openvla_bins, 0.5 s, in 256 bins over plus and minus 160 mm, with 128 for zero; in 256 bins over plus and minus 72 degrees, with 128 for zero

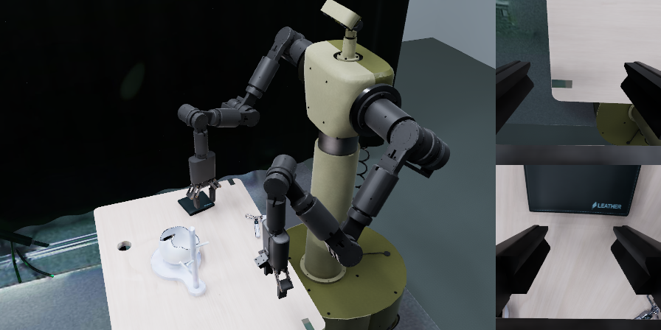R -161 137 1800, 0 84 55, 80 -33 50, 55. L 74 326 1316, 2 82 57, -38 -53 76, 74. Camera 1186, 0 -83 -56

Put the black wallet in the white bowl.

130 143 127 128 131 129 180 128 128 128 128 128 128 244
